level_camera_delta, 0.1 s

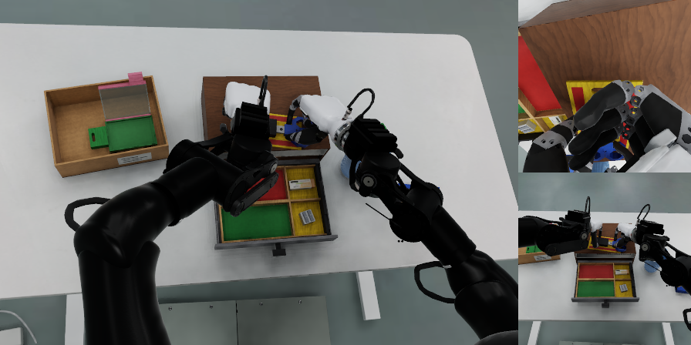R 192 810 402, -70 71 4, 5 0 100, 21, tips -45 123 183, -48 167 202, -49 123 148, -68 130 138, -87 137 128. L 132 808 405, 38 93 -2, 5 0 100, 32, tips 36 109 189, 39 178 200, 43 125 148, 65 130 140, 85 134 133. Camera 911, 15 92 35, 99 -17 0

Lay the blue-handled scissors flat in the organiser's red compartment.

R501499500500500500479l500500500 L496498500500500500468t500499500i500501500
